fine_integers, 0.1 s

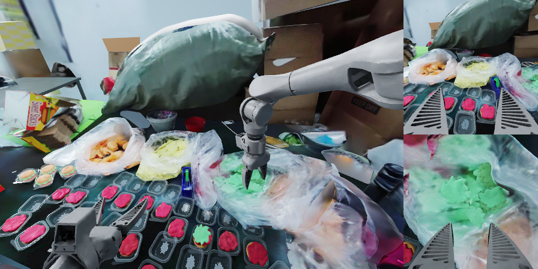R 525 -194 116, 2 -17 -98, 44 -88 16, 81. L 348 262 223, 94 0 -34, 0 -100 0, 119. Base. Camera 47 26 659, 84 1 -54, 1 -100 0
52483,-19442,11573,28874,6793,-329,8065,34756,26206,22262,-25702,41,-17999,11940,0,0,0

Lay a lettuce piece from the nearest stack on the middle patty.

52412,-19741,11270,28887,6760,-449,8202,34772,26211,22238,-25708,38,-17990,11922,0,-6,1
